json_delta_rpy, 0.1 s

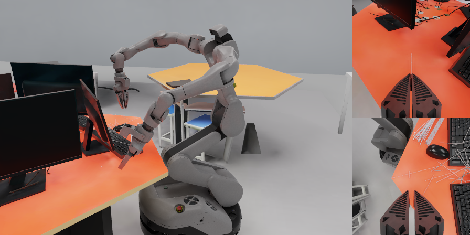R 363 -399 86, -5 14 -99, 92 39 0, 15. L 484 397 49, 51 -18 -84, -33 -94 0, 1. Base. Camera 621 1832 814, -26 -90 -34, -96 27 0

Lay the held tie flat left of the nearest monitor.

{"right": {"position": {"x": 0.6, "y": -3.1, "z": -15.8}, "grip": 0.14}, "left": {"position": {"x": 4.5, "y": -1.6, "z": -4.1}, "rotation": {"roll": -0.5, "pitch": -0.4, "yaw": 0.5}, "grip": 0.00}}
